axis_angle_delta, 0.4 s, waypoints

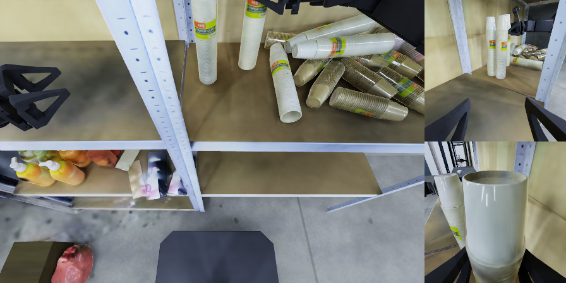R 705 -74 216, 29 94 -17, 96 -29 0, 48. L 497 326 144, 57 -82 1, -82 -57 0, 67. Base. Camera 217 23 406, 49 0 -87, 0 -100 0

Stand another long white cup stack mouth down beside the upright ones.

right position: 0.6 0.0 -0.1; rotation: 0.54 0.40 -0.74 2.3; gripper: 3.7
left position: 0.0 0.0 0.0; rotation: -0.45 0.76 0.48 0.1; gripper: 6.8
base: 0.0 0.0 0.0
